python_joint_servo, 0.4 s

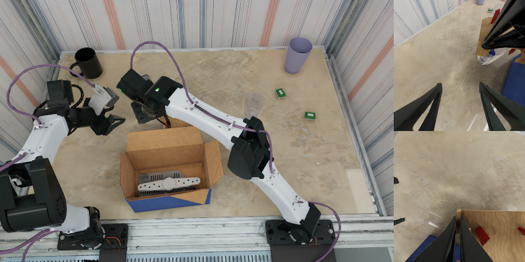R joints 57 138 139 -64 16 28, 354 140 157, 47 21 -86, 41 -91 0, 7. L joints 9 81 53 -30 42 47, 343 245 156, 49 -59 -65, -77 -64 0, 60. Camera -169 -2 936, 50 0 -87, -2 -100 -1
right.servo_j([0.995, 2.417, 2.435, -1.125, 0.274, 0.494])
right.gripper.move(0.007)
left.servo_j([0.151, 1.420, 0.928, -0.532, 0.733, 0.814])
left.gripper.move(0.060)

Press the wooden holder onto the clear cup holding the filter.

right.servo_j([0.989, 2.386, 2.322, -1.031, 0.286, 0.479])
right.gripper.move(0.000)
